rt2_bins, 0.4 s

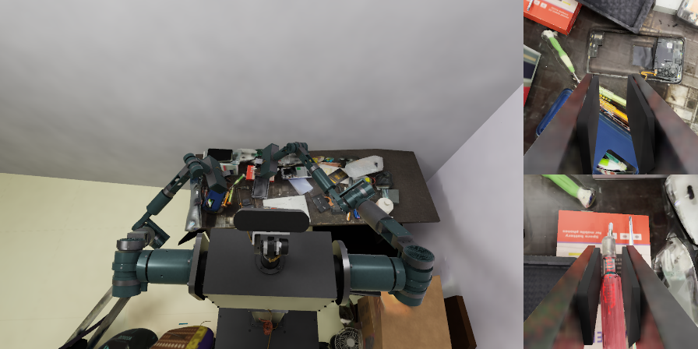R 602 65 59, 15 53 -84, 99 -6 14, 12. L 464 197 141, 15 -40 -90, -94 -35 0, 16. Camera -182 5 1274, 52 3 -85, 3 -100 -1

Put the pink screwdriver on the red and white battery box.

0 128 128 120 129 129 126 255 128 128 128 128 128 128 207
